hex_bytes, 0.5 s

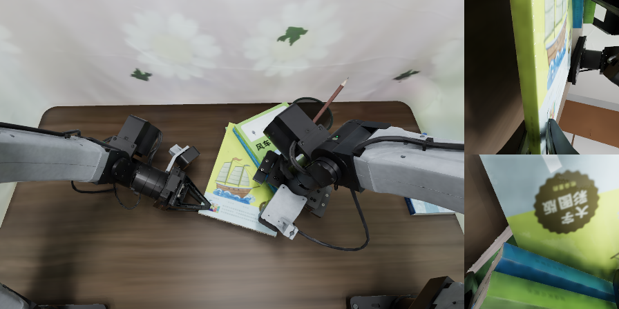R 112 526 186, -14 98 14, -87 -19 46, 98. L -56 522 151, 87 39 -29, 38 -92 -8, 13. Camera 566, 1 89 46, 100 -1 0

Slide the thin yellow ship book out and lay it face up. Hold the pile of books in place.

8027F68037F880B8030007DD8087F87FB7E880BFFF
